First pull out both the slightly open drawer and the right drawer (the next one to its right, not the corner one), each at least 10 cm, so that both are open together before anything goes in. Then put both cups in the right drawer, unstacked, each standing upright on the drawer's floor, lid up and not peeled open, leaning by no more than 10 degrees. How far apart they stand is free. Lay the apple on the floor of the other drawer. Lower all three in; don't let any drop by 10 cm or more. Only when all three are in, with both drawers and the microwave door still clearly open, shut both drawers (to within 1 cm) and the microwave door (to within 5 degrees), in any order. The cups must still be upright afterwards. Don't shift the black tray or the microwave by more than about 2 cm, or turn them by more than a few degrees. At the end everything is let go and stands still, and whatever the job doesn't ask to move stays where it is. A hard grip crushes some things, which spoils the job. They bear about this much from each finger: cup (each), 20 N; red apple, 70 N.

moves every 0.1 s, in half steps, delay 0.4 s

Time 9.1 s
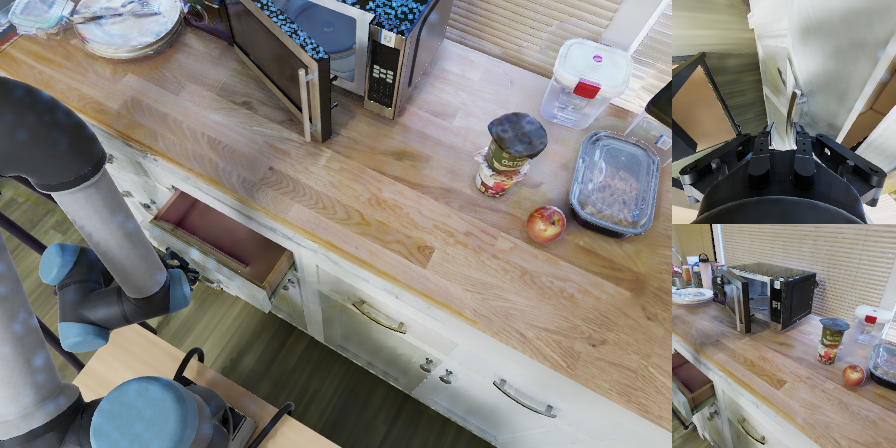C563 R416757346557580518545452575030

R495502489
R496502488
R496500488
R497500491
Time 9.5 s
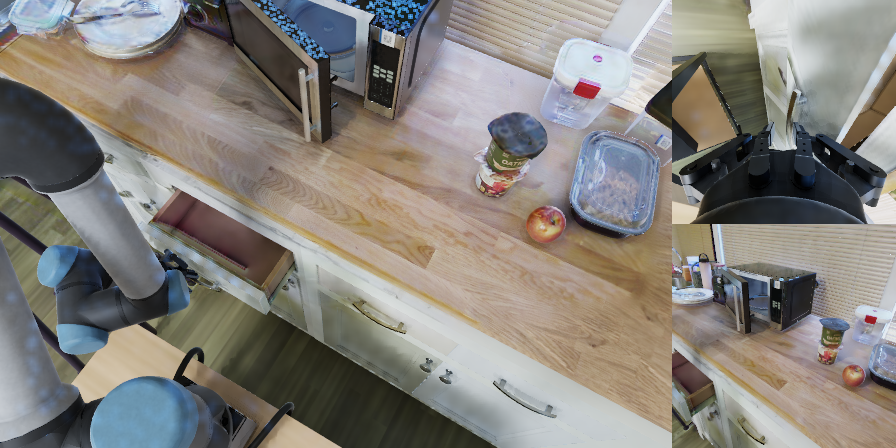C563 R415757345557580518545451575030

R497502493
R499502494
R499502494
R499502494
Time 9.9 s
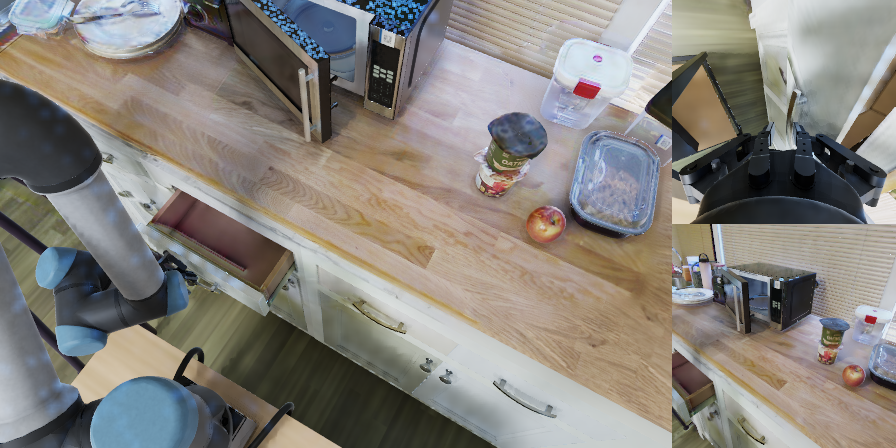C563 R415756344557580518545452575030

R501502496
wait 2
R493492495
R488482496
R487480498
R491476499
R492472497
R494474498
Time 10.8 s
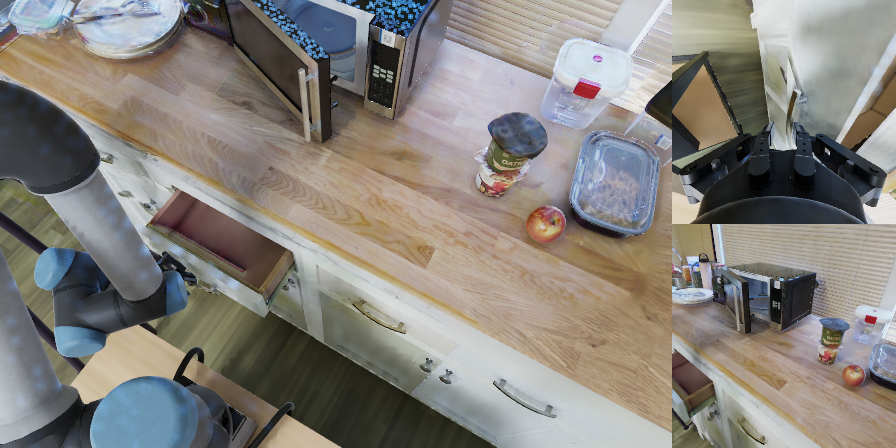C563 R414755343557580517545452576030

R498474499
R503472495
R504472498
R507474497
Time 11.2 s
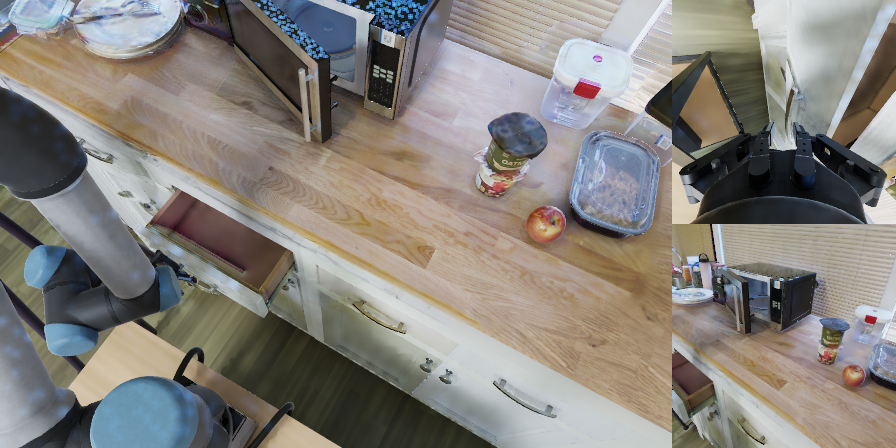C563 R412751343557581517544453576030

R507472497
R507474497
R507474497
R509472497
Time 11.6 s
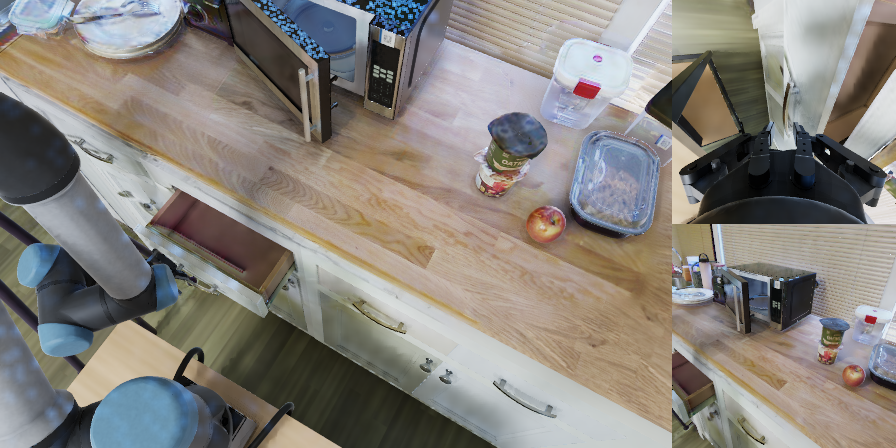C563 R413748342557581517544453576030

R509474497
R508474498
R508472498
R508474498
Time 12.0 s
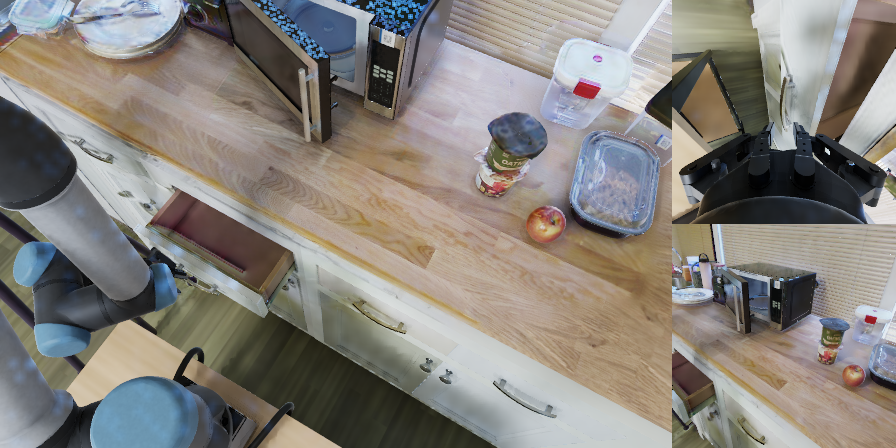C563 R414743340557581517544453576030

R508474498
R509472497
R508472498
R508474498
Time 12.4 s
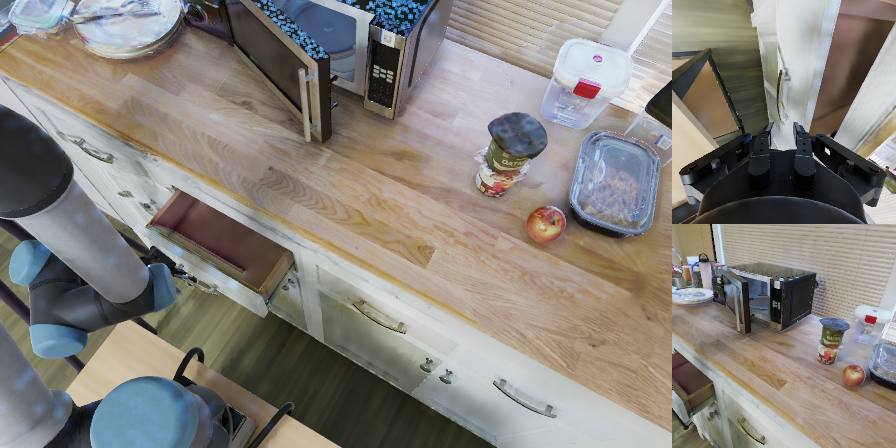C563 R415739339557581517544453576030

R509472497
R508474496
R506484499
R502494504
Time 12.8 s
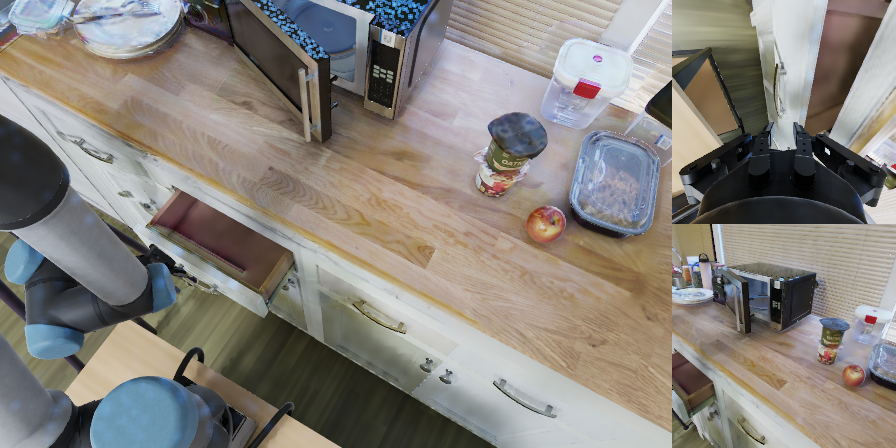C563 R416735338557581517544453576030

R502496504
R502496504
R502498504
R502498504
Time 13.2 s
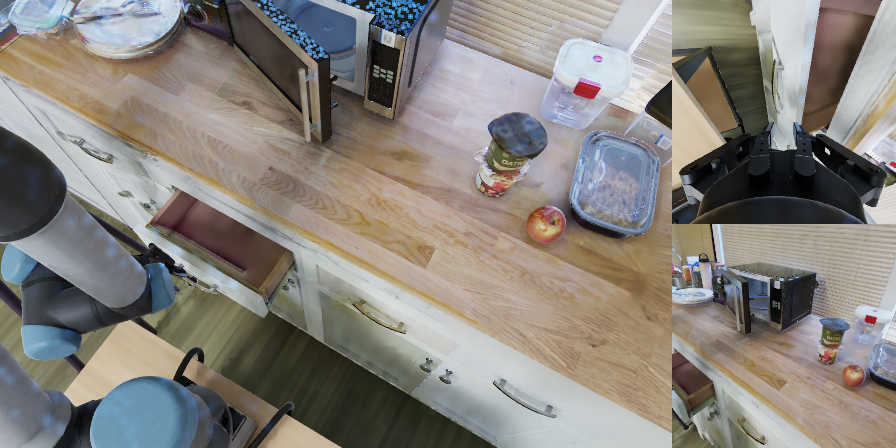C563 R417732337557581517544453576030

hold
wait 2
R503498502500504500500
R513500502501510503500
R530502502502522508500
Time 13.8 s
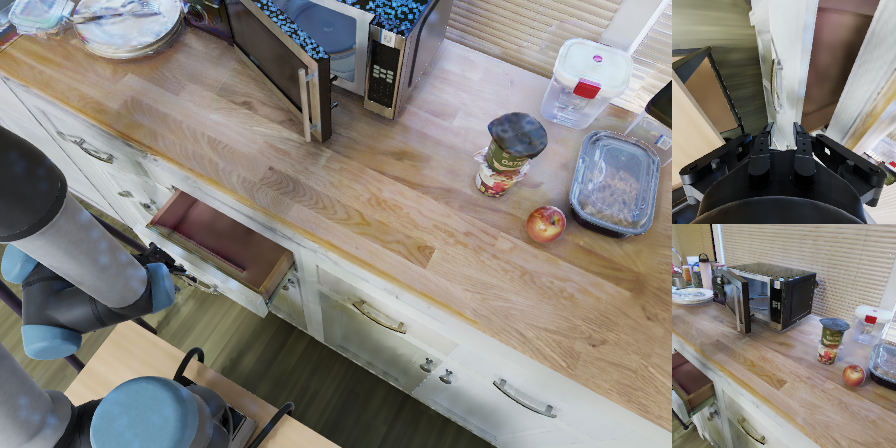C563 R417732338557580517545452576030

R546504500503532514500
R562504499503544517500
R571504496505552521500
R579504491506560523500
R582502486509566526500
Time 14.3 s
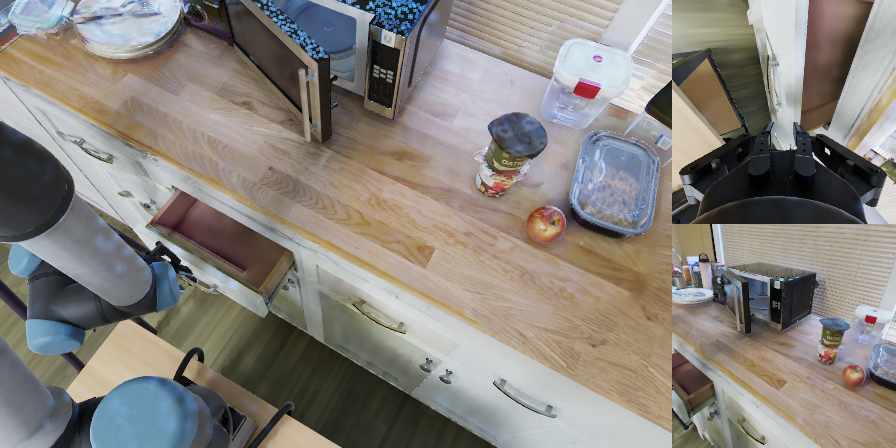C563 R422732338555583512555454570030

R585500483511572527500
R585500479513576526500
R585498476515576527500
R581498474516576526500
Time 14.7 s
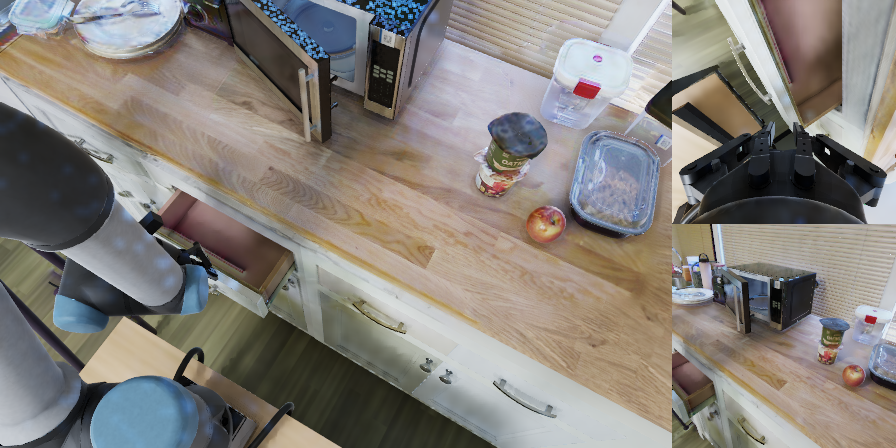C563 R435733337545589497581461544030

R577494473519576522500
R571494474520576521500
R566492475519572518500
R560492476519566518500
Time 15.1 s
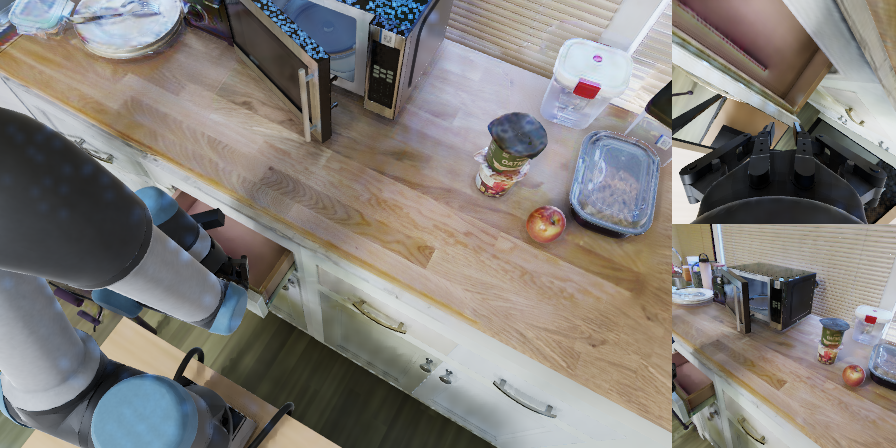C563 R450732333525596489597475499030

R555490477517560514500
R546492479516552511500
R539492483513542509500
R526494487510532507500
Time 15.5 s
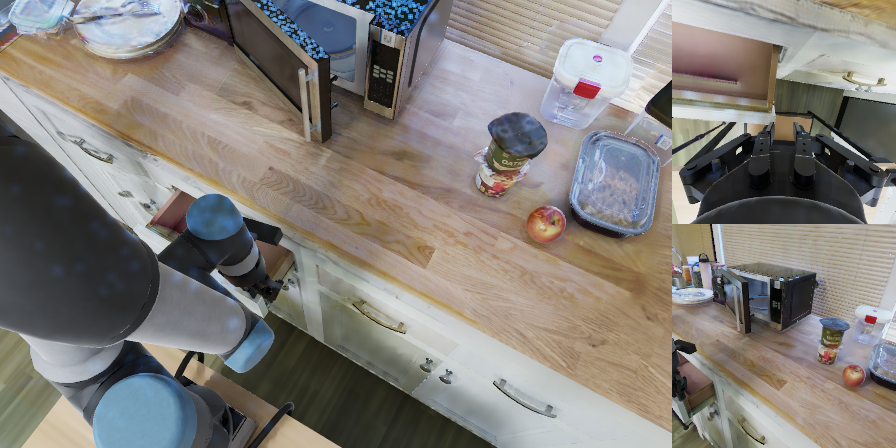C563 R463731329509599493588489454030

R517496493507520505500
R505500496503510502500
hold
hold
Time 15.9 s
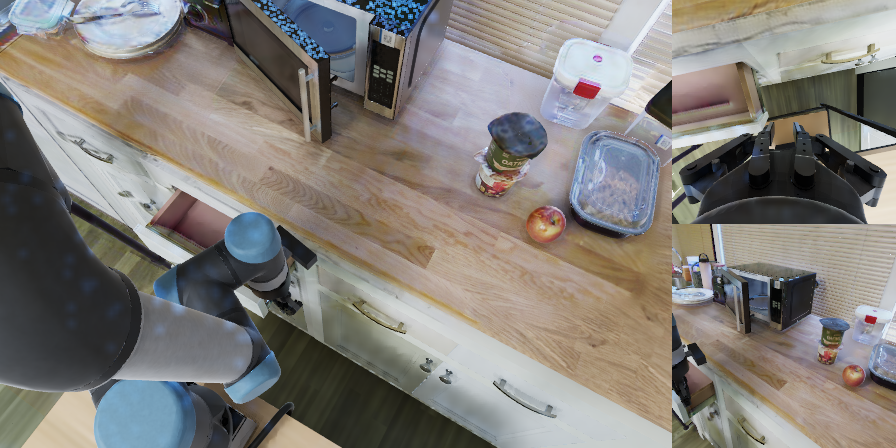C563 R471729326502600500572499430030

hold
hold
R503504502501504503500
R523512506506518509500
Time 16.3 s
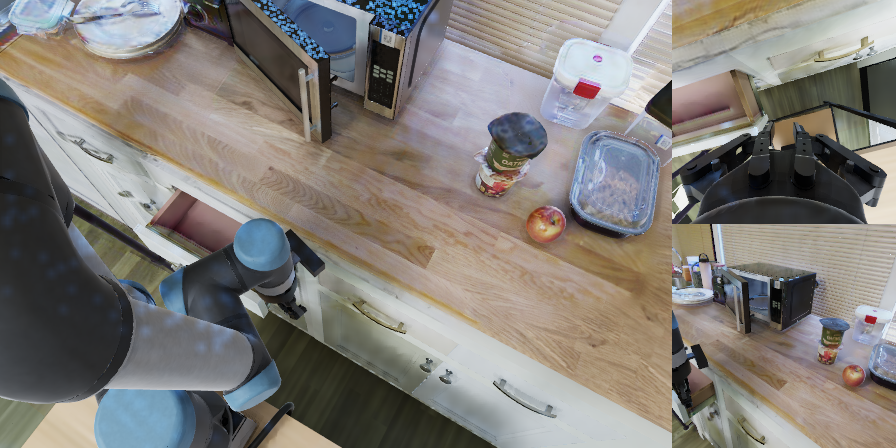C563 R471729325501600502568501427030

R549524510512538521500
R580536511521558529500
R605544507527572535500
R626550497532582539500
R640550480534588538500
R646548465537590538500
R639544450536586532500
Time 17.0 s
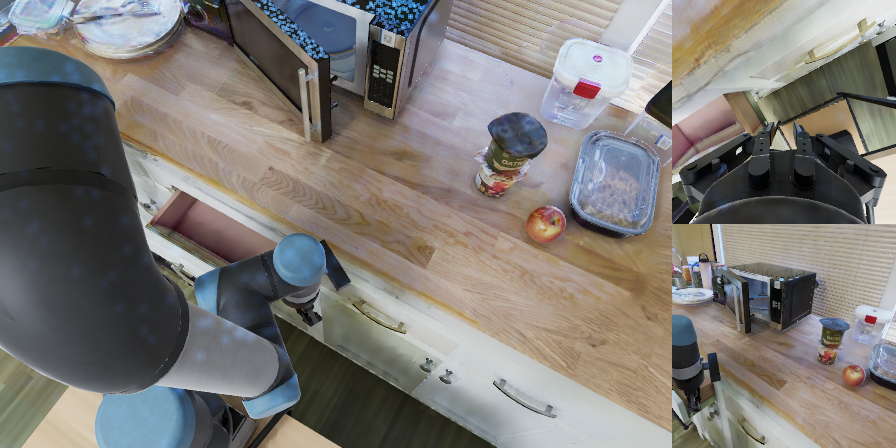C563 R483735327487598515542519411030

R623538444534576528500
R597532448527558521500
R563520461518538512500
R530510482507516505500
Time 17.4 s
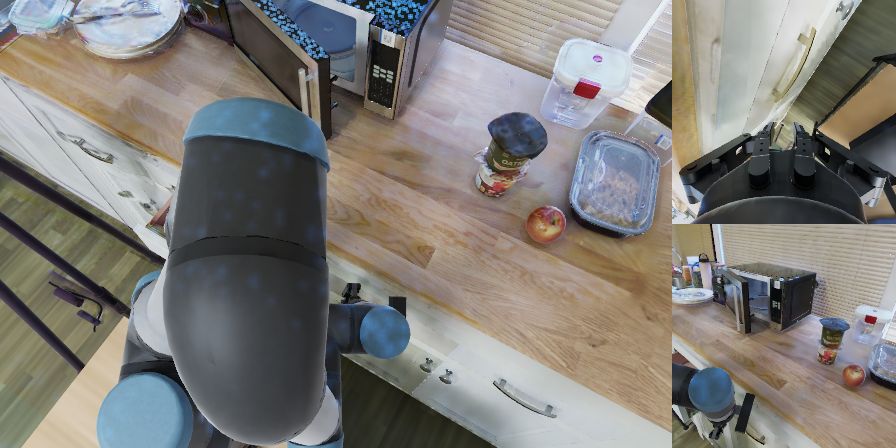C563 R508743322482587545484543411030

R509502494
hold
hold
hold
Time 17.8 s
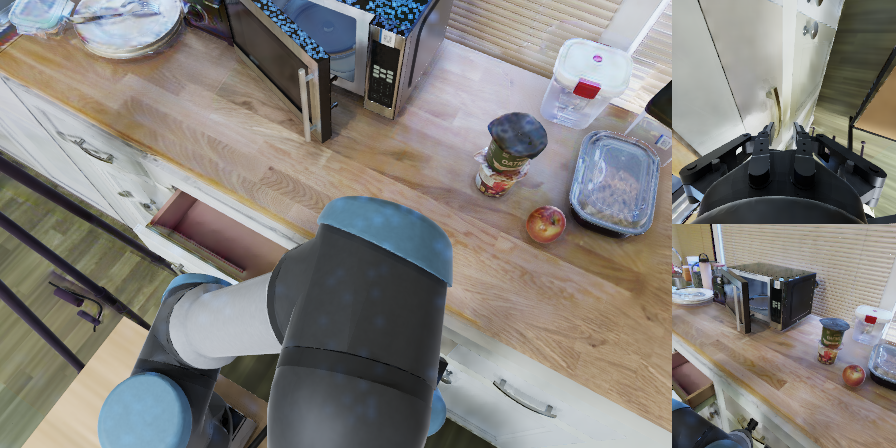C563 R521747314489579560456550426030

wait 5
R499508509
R499516519
R499518519
R501518520
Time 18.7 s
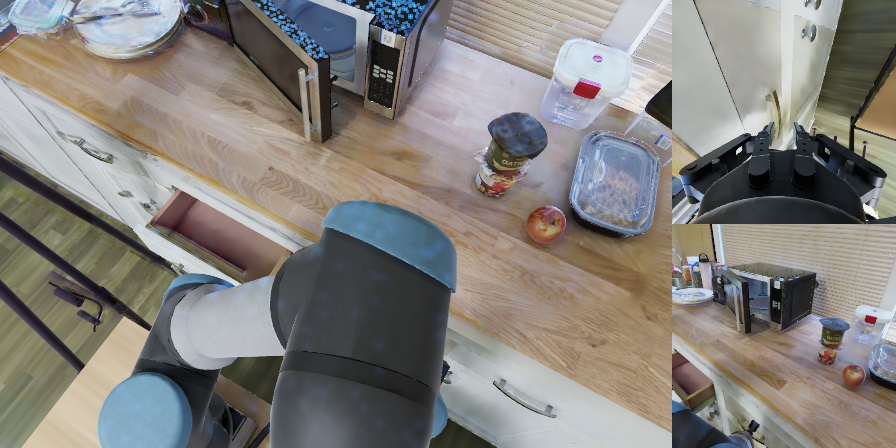C563 R521748314489579560456550425030

R500520522
R499518519
R497518515
R497518515
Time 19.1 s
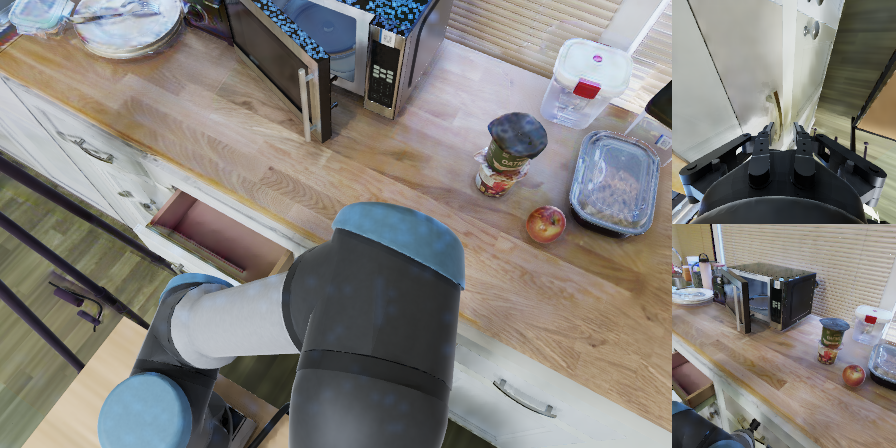C563 R521750317489579560456550425030

R496522519
R496522519
R496514512
R498508506
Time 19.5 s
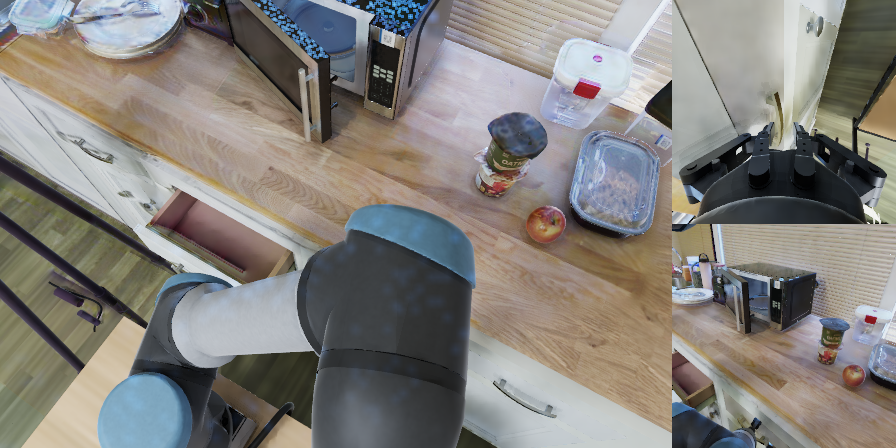C563 R521753320489579560456550425030

R497502498
R493500493
R487500484
R483500476
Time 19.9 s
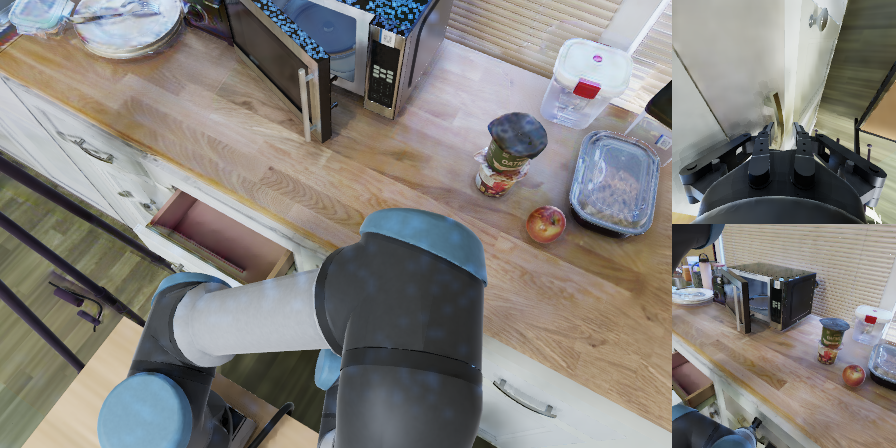C563 R521756322489579560456550425030

R486502481
R485500480
R484500477
R486500478
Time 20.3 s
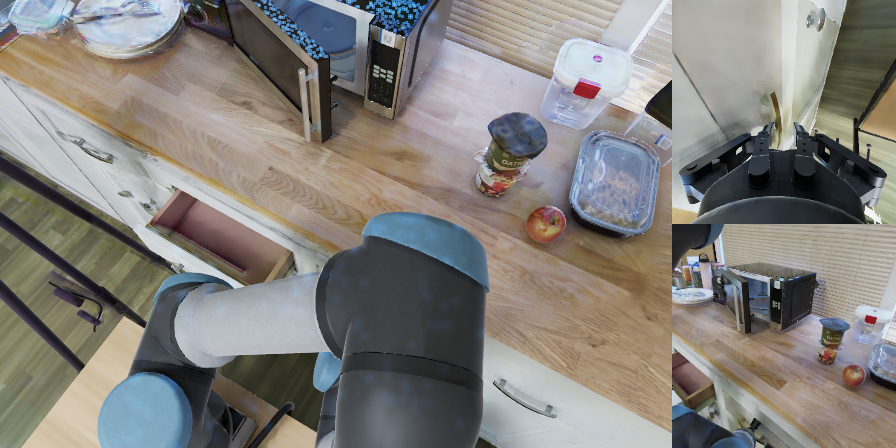C563 R520756320489579560456550425030

R486502478
R484500477
R485500480
R485500480
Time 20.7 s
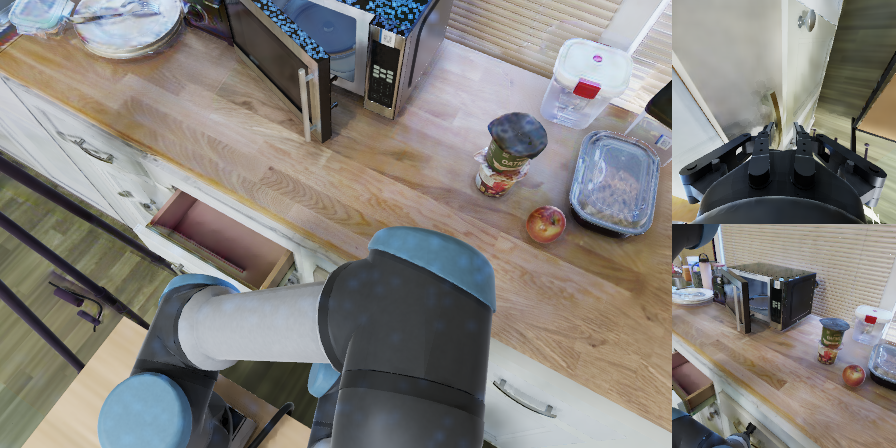C563 R518756316489579560456550425030

R484500477
R484500477
R483500479
R484500477
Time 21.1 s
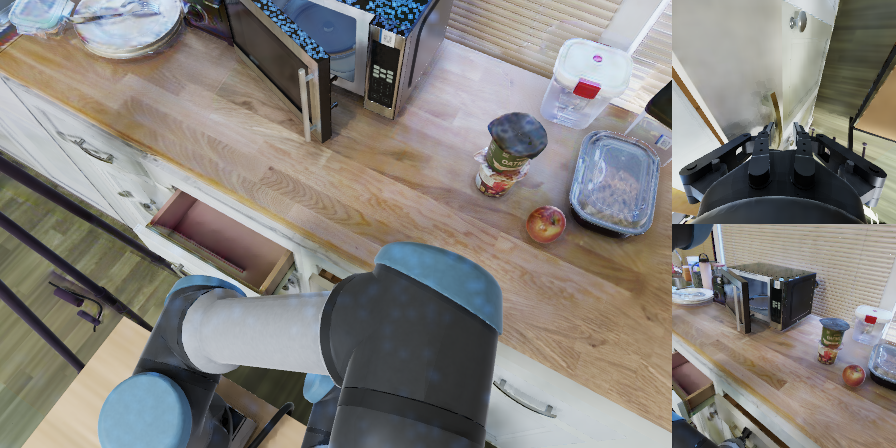C563 R516756313489579560456550425030

R485500480
R491500489
R496500499
R497490493
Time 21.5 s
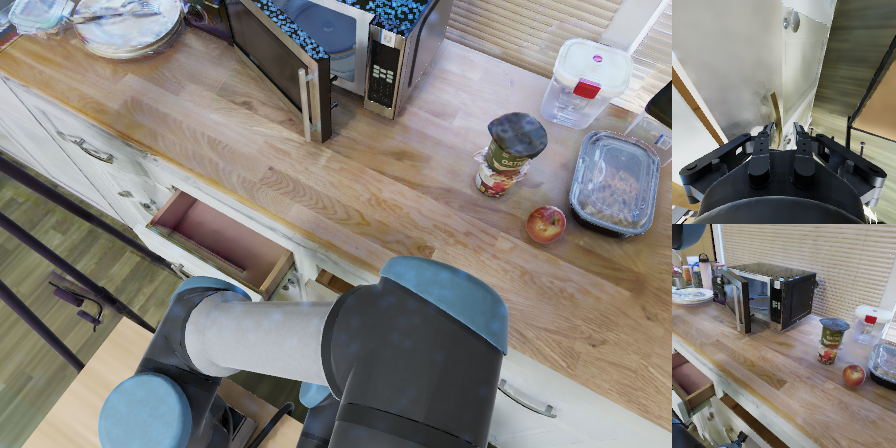C563 R513756309489579560456550425030

R501482488
R502474482
R504474483
R505470486497502501509
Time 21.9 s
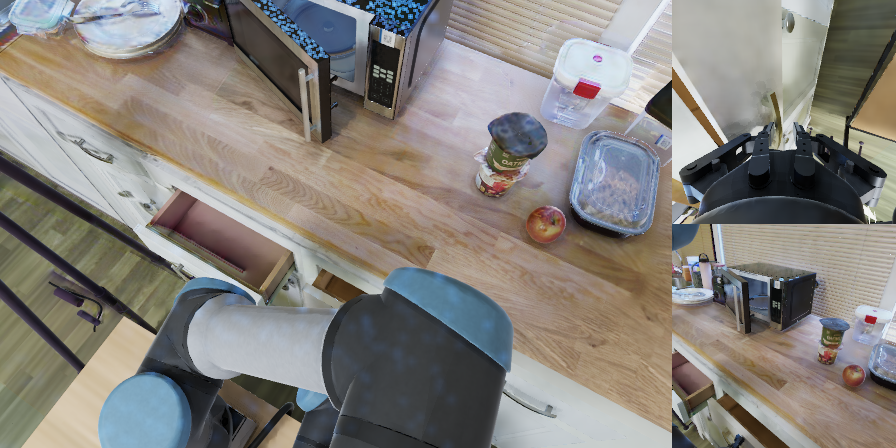C563 R513756308489579560456550425030

R505468489494502501509
R502478494494502501508
R502478494494500501500
R502476497493500503500
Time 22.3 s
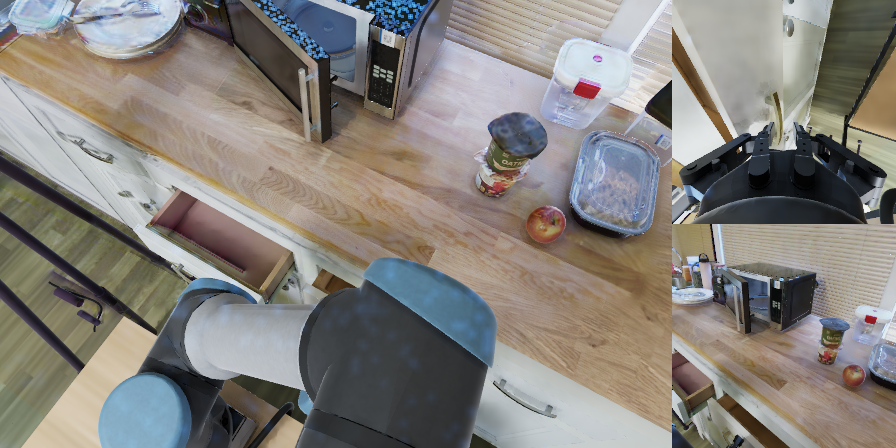C563 R514751305489580560456550425031

R503474495493500503500
R505476496493502503500
R505474496493502500500
R505476496493502500500
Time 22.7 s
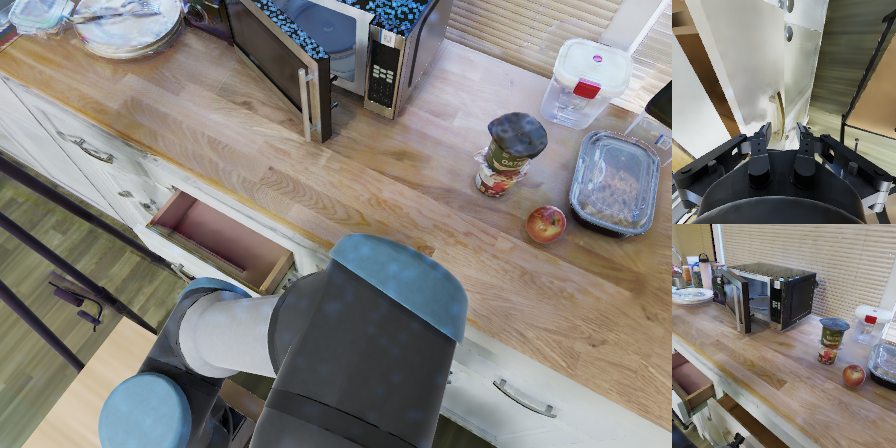C563 R514747303488582556455546424039

R505476496493500500500
R505476496492502502500
R505476496492500502500
R508476498492502502500
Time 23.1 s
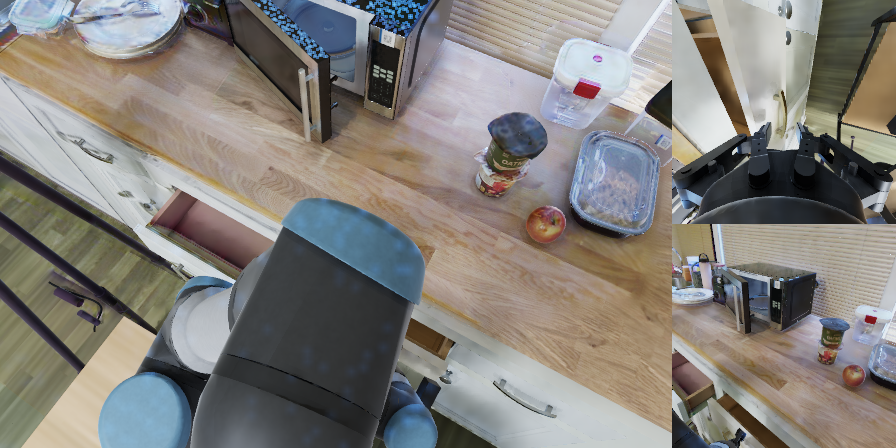C563 R516742303488584553454543422039

R510474500491500503500
R512478501492502502500
R513484506489502502500
R516490511489502502500
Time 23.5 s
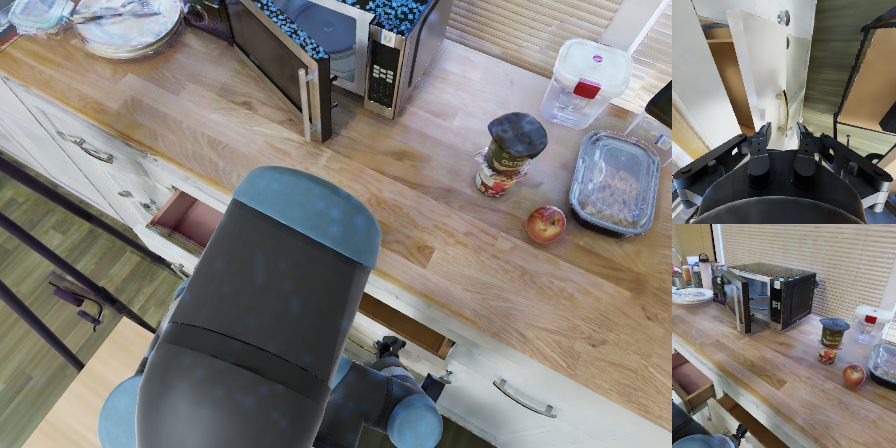C563 R516738302488586549453538420039

R518488512489500502500
R517492514492500502500
R514496515493500500500
R514498515493502500500
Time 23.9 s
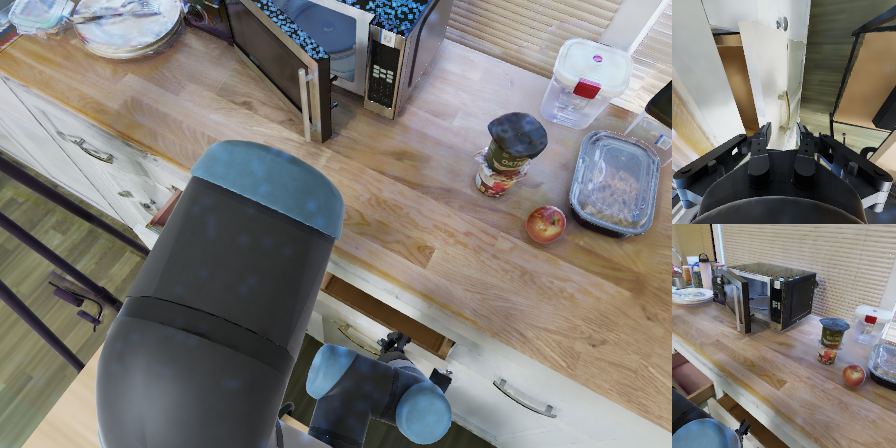C563 R519735303487589543452532419039

R512500511493502500500
R512500511494502501500
R512502511494500501500
R510500510494500501500
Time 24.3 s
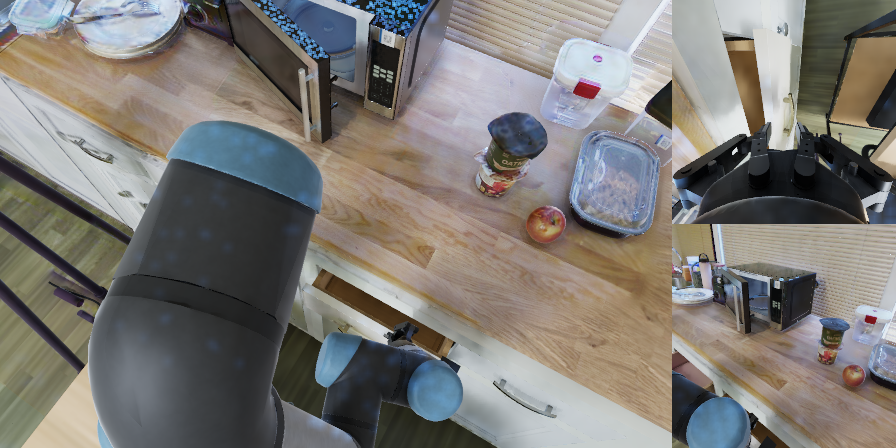C563 R522734305486591539452528417039

R508502510
R506500509496500502500
R507502507
R505500506496500502500
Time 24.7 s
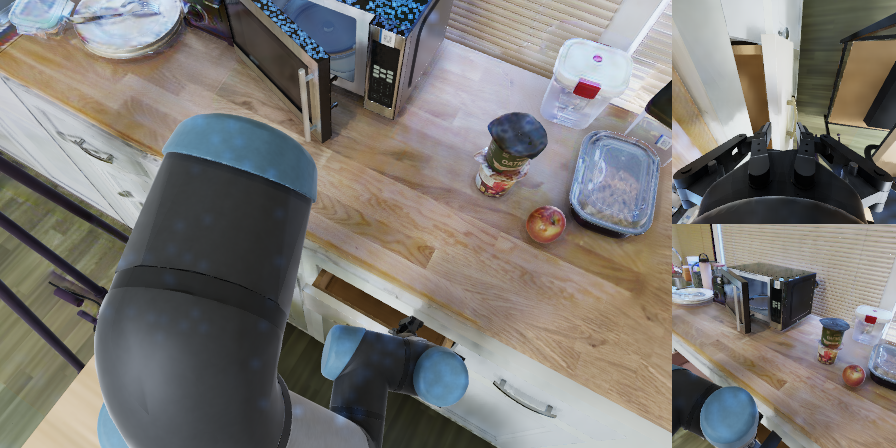C563 R524734307486593535451525416039

R504502505
R504500505496500499500
R504502505
R504500505
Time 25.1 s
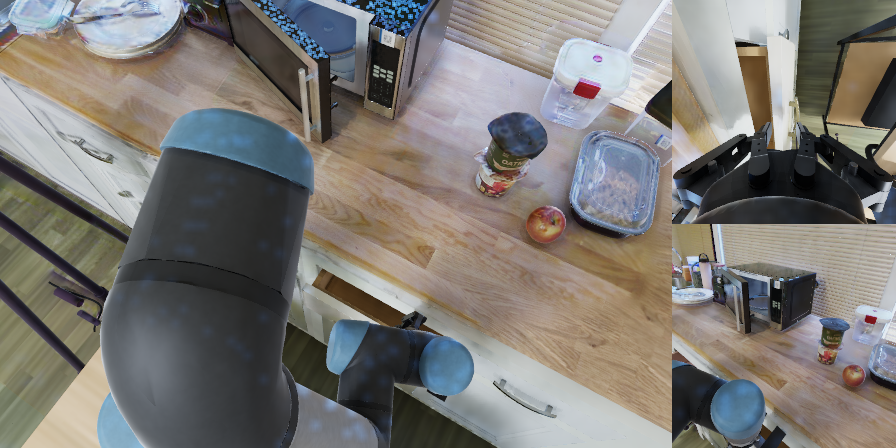C563 R525734308486593533451523416039

R504500505499500502500
R504500505
R505502506497500501500
R504502505
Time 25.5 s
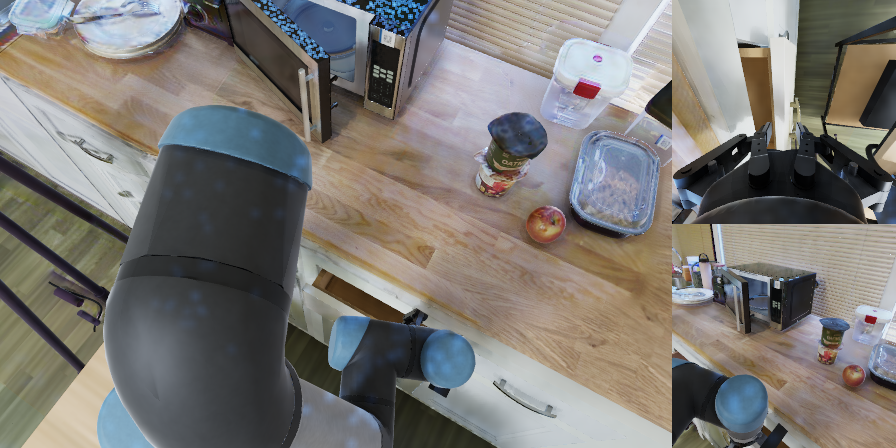C563 R526734309486594532451521416039

R504502505
R504500505497502501500
R504500505
R504500505
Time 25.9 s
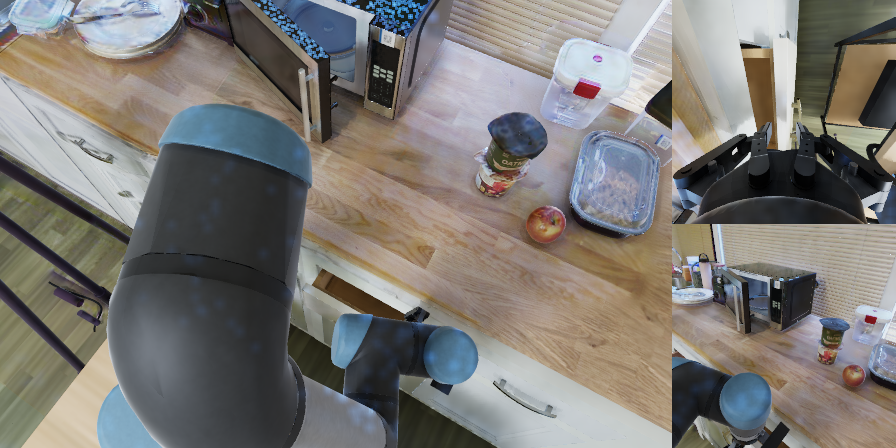C563 R526734310486594530451520415039

R505502503499500502500
R502502504
hold
hold
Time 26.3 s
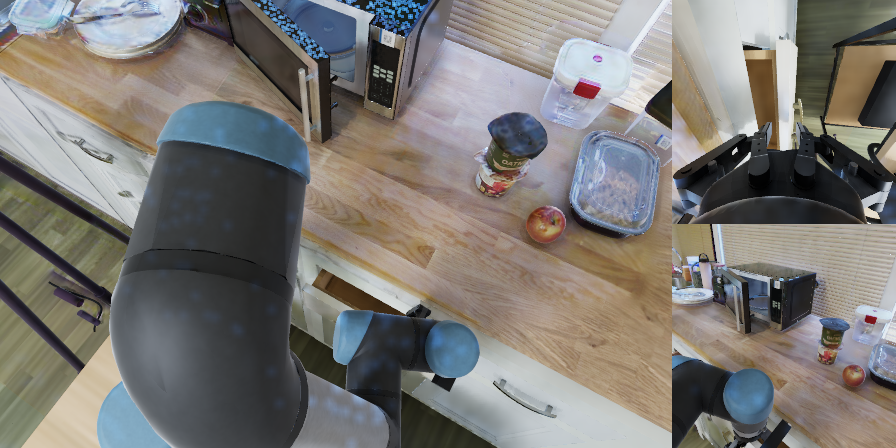C563 R527734310486595529450519416039

hold
hold
R499512502
R501524503
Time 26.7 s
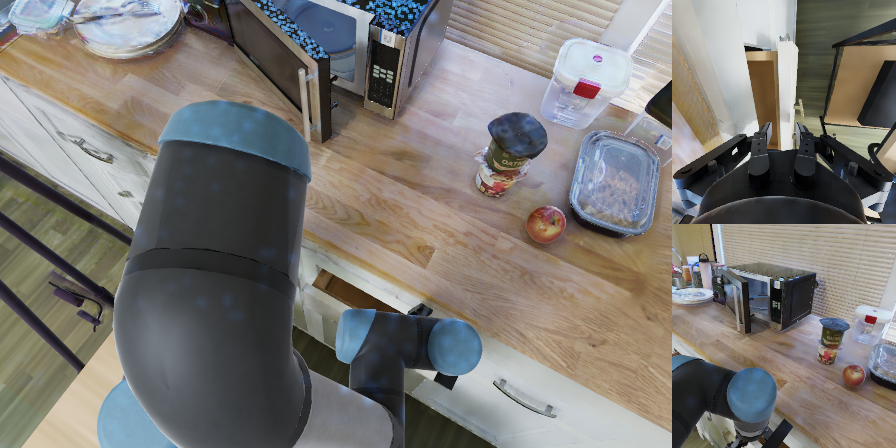C563 R528734311485595529450518415039

R499522502
R499524502
R499524502
R498530499
R496526495
R490516483
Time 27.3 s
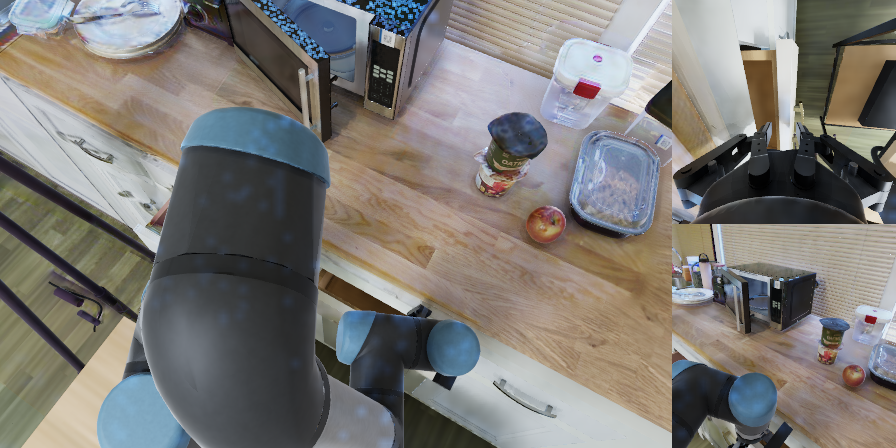C563 R528737311485595529450518415039

R483508476497500501500
R486502478
R486500478496500502500
R485500475496500502500
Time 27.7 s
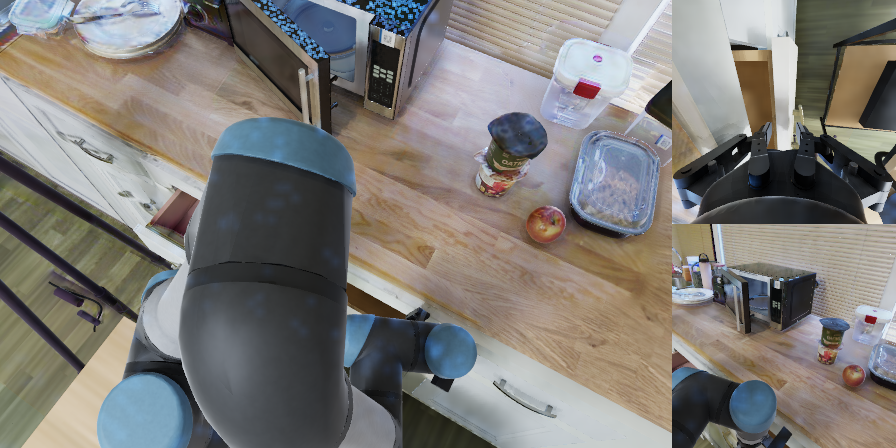C563 R527742310485595529450518415039

R481498468493500503500
R481500468493500503500
R488498479
R486500478
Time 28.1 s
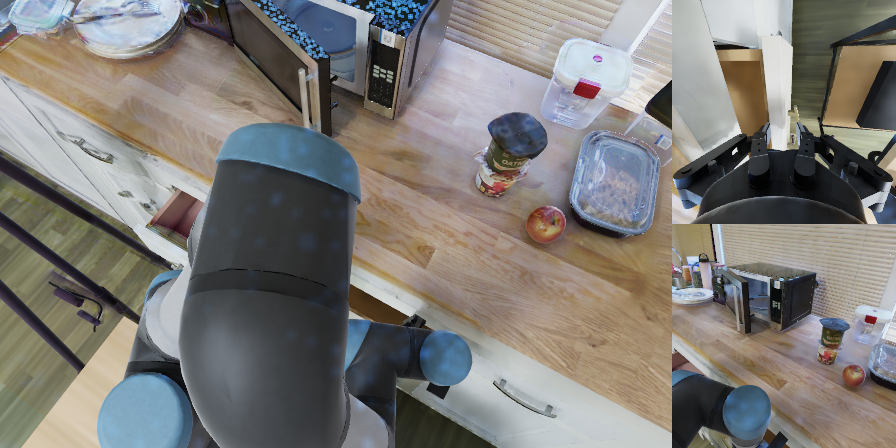C563 R525742306484595527450516415039

R485498475496500502500
R481498468493500503500
R483498469493500503500
R480498469494500501500
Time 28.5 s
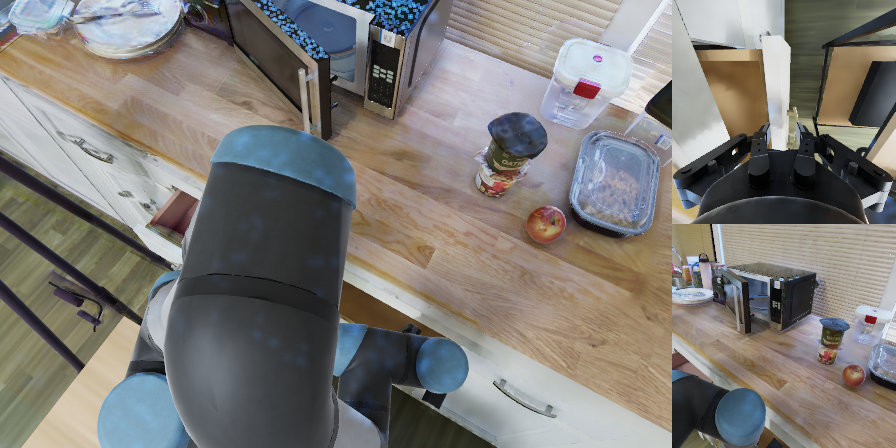C563 R522742302483595524450513415039

R480498469494500501500
R480498469493500503500
R481498468493500503500
R481498468493500503500
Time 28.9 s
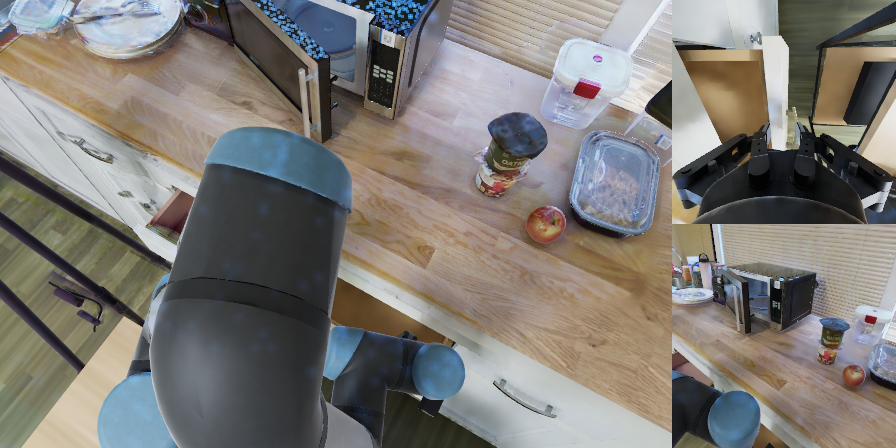C563 R519742297482596521449509414039

R481498468493500503500
R481498468493500503500
R481498468493500503500
R480498469493500503500
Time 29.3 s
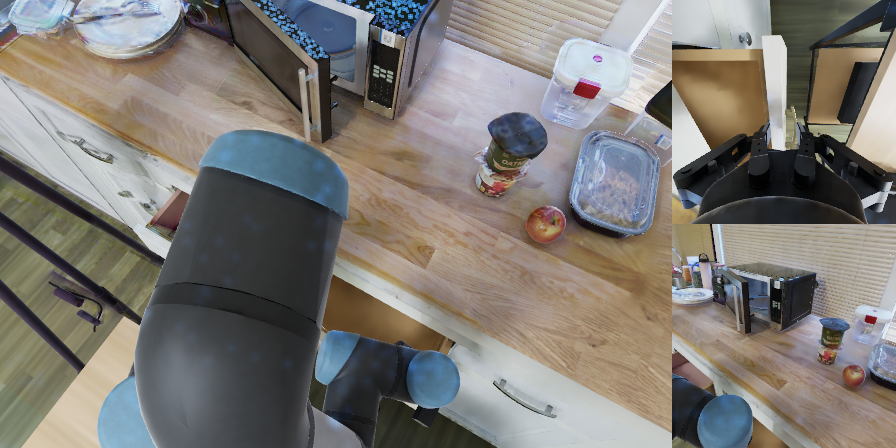C563 R516742292480597517449505414039

R480498469
R480498469496500502500
R480498469496500502500
R488498479
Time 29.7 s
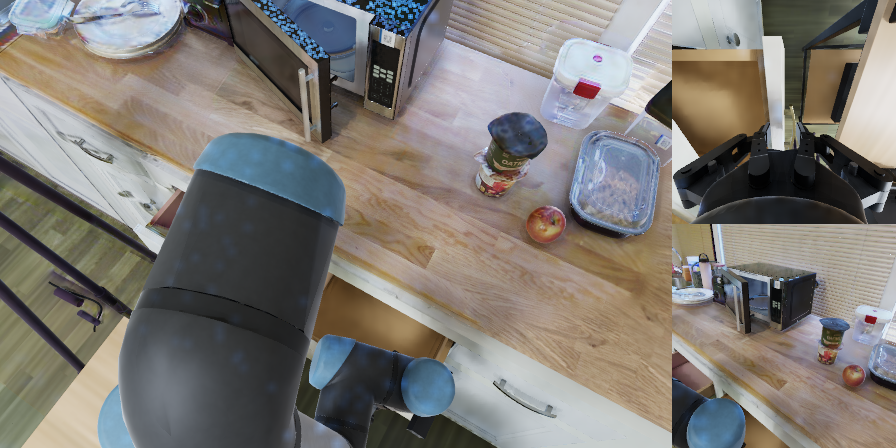C563 R513741287479597514449501414039

R488498479496500502500
R489498480496500502500
R485498475494500501500
R488498479494500501500
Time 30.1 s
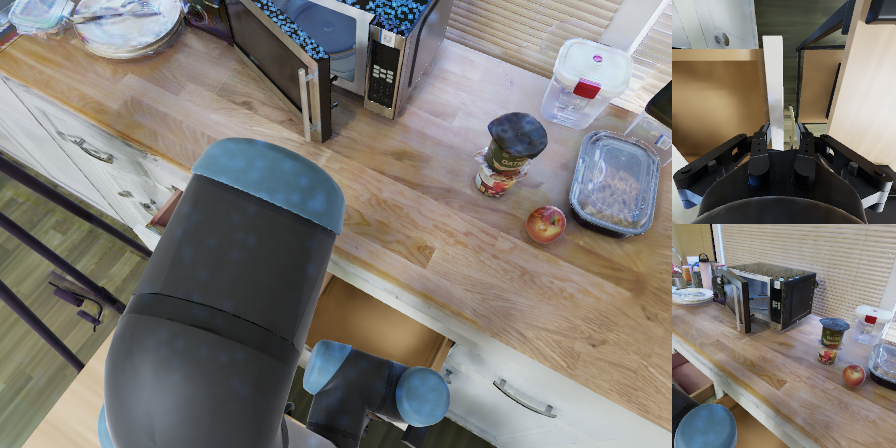C563 R511741282478597512449499414039

R488498482
R490500483
R490500486497500501500
R490500486
